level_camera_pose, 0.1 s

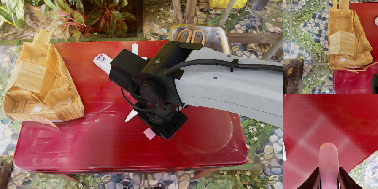R 39 479 154, 1 100 -1, 70 -1 -71, 22. L -364 250 223, -2 88 47, 100 1 3, 98. Camera 568, 0 89 45, 100 0 0
R510620288501600499570499429022 L409563306498588547600501503098

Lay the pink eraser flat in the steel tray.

R527617299502600500548499412016
